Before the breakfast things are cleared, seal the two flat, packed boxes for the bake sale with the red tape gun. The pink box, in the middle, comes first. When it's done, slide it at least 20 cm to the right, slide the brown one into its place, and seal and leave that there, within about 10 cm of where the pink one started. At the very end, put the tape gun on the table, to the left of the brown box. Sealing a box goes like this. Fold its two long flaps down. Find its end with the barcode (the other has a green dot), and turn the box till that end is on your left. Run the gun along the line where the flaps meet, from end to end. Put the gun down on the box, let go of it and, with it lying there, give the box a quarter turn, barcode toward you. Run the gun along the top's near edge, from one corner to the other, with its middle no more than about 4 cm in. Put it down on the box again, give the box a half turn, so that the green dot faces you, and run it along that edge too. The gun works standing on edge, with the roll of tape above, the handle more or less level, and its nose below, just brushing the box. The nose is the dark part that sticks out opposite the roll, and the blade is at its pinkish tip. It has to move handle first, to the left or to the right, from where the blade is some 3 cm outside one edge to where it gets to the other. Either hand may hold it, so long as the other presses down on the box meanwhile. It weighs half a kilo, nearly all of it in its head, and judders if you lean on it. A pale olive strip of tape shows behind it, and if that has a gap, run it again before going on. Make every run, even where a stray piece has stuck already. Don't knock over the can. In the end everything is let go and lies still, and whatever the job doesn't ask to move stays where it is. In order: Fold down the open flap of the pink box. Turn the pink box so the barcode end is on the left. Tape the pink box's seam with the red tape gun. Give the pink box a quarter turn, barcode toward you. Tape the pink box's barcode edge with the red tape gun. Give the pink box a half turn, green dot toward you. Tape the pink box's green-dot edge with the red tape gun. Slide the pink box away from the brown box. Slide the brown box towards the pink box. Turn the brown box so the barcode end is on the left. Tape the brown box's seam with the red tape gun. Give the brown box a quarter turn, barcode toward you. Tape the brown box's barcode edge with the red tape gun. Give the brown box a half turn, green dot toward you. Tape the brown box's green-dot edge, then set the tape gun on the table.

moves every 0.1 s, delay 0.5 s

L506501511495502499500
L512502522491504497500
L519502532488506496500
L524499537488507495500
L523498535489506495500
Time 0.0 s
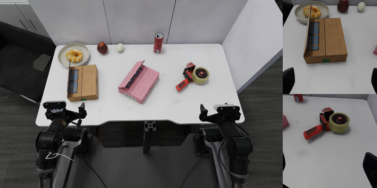C563 R579673328498551586600497504100 L421676329495558581600500506100

L524498536490505495500
L526500537490505496500
L527500538490503496500
L526501539490503498478
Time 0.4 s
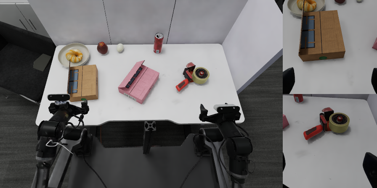C563 R579673328498551586600497504100 L424678336498568573600500502100

L526502539491502498478
L526503538491502499490
L527503537491502499480
L528503537491501499480
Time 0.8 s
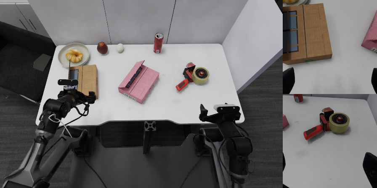C563 R579673328498551586600497504100 L432679347507578562600495495100

L528504536491501499491
L528504536491501499477
L528505535489500500478
L528504533489500500490
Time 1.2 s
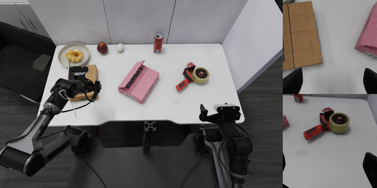C563 R579673328498551586600497504100 L440681358509586551600494493073

L528505532489500499478
L528507532490500499478
L528507531491500499490
L530510529493501499484
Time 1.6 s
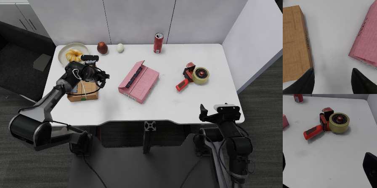C563 R579673328498551586600497504100 L448683371508591541599495491042

L531512528495501499484
L531514527496500498500
L532516525498500497500
L533518523499500497500
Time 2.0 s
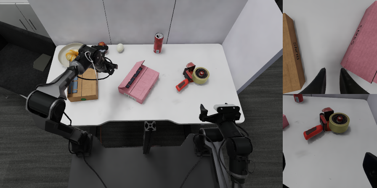C563 R579673328498551586600497504100 L456684383508595531599494492016

L534519522501500497500
L534517522502500496500
L531515519503500496500
L526513516503500497500
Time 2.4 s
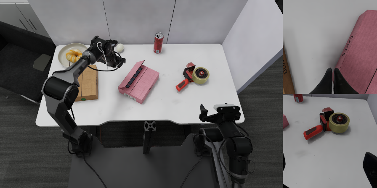C563 R579673328498551586600497504100 L465689394509596526599494491000

L522510512503500497500
L517507510503500497500
L514506507503500498500
L513505505
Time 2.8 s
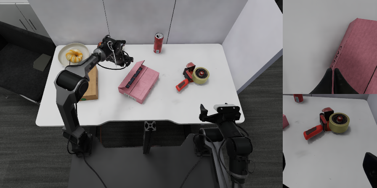C563 R579673328498551586600497504100 L475695400510596526599492490000

L512505503
L511505503
L511505503
L511505503502500498500
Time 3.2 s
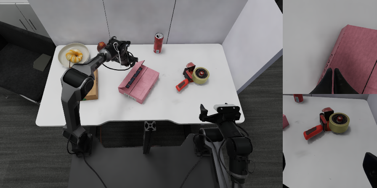C563 R579673328498551586600497504100 L480700403513595527599490489000

L510504503
L507502503
L505502502
L504502501
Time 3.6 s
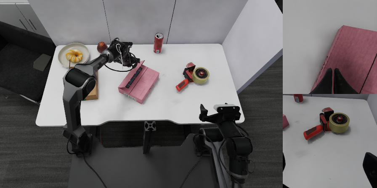C563 R579673328498551586600497504100 L483702403513595528599490489000

L503502501
L503501501
L503501501
L503501501
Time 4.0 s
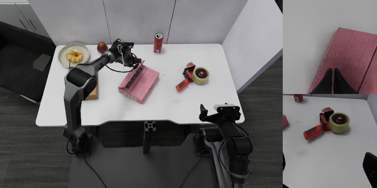C563 R579673328498551586600497504100 L485702404514595529599489489000

L502500500
hold
hold
hold
hold
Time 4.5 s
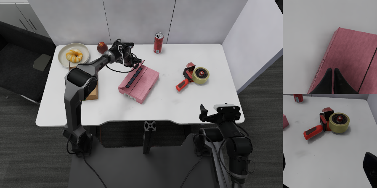C563 R579673328498551586600497504100 L485703404514594529599489489000

R493504507494496503500 L506505497499500501500
R485509514488492506500 L511511494497500501500
R478513520483490507500 L516517491496499502500
R474512523482490508500 L517520489495499502500
R470512525482491508500 L515522489494499503500
R467511525482492508500 L512524490493499503500
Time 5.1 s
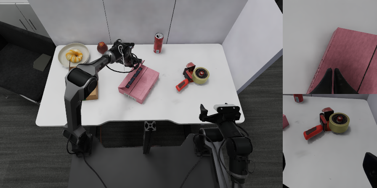C563 R579673328498551586600497504100 L486703404515594529599488489000

R477504519489495505500 L506517493495499503500
R475503518491496503481 L502515495495499503500
R470506520489496502481 L501514496495499502500
R472506521489498502491 L501513496496499502500
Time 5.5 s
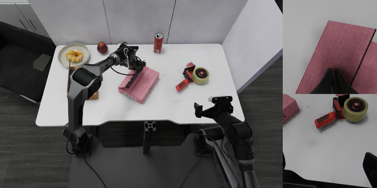C563 R572679334485568572599506515100 L491709402514596526599489490000

R471507522490499500474 L500512496497500502500
R467508522489498500474 L499510497
R462510521487498500487 L499509498
R462511522488499499476 L499508498
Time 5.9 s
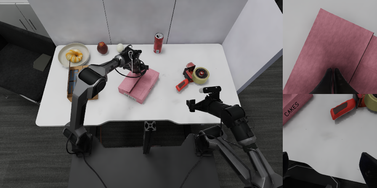C563 R563683338476579556597515521086 L494715400511597522599490491000

R460512520489500498477 L499508498
R459513519489501499489 L499508498
R471508513493501500500 L499508498
R472509514494501499479 L499499499
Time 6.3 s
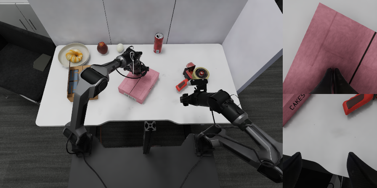C563 R553687344475587542596517521057 L495717399510598520599491492000

R468510515494501499479 L499490499
R462513517493502499490 L498481499
R472509512495501500500 L498483499
R472511511496502500488 L494479511
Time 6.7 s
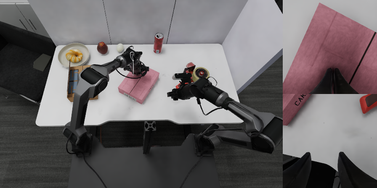C563 R541692349479594528597516519033 L495717399510597520599491492000

R468514512496502500488 L489475522499500500500
R462517514495502500500 L486472530
R472511511497501500500 L486479521
R475512509498501500500 L483489518
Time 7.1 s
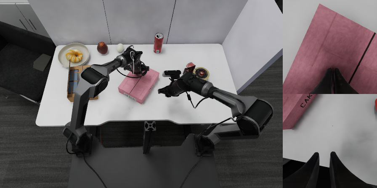C563 R532696353482596521598514517013 L495717400509598519599492492000

R476513508498502501500 L482495518
R475514508 L482497519499500500500
R477512507498502501500 L482496518
R482508506 L485494513
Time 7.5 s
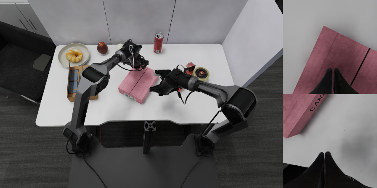C563 R522702357484598515598514514000 L493711407509598519599492492000

R486508505 L488495509
R490508504 L490497506499500500500
R491508503 L492497505
R491507504 L492497505
